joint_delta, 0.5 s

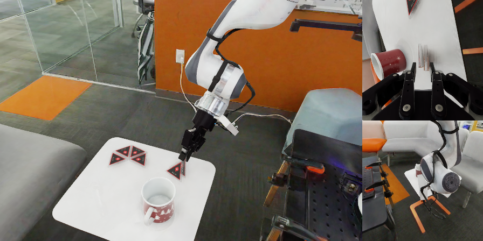R joints -38 57 10 -109 55 137 -69, 496 -108 50, 18 69 -70, -19 -68 -71, 29. Camera 312 412 632, 29 -73 -61, -91 -40 5

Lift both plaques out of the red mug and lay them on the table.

R501498499498500499500559
